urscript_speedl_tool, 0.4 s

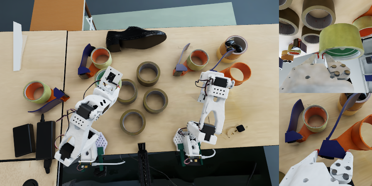R 270 566 219, 19 88 44, 96 -8 -25, 52. L -80 525 168, 36 69 63, -84 -4 53, 6. Camera 696, 2 96 26, 100 -2 0

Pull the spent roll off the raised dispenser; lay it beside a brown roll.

speedl(in_tool([-0.022, 0.124, 0.048, -0.26, -0.02, 0.59]), a=5) # right
rq_move(228) # right
speedl(in_tool([0.027, 0.041, 0.025, -0.14, 0.09, -0.17]), a=5) # left
rq_move(255) # left
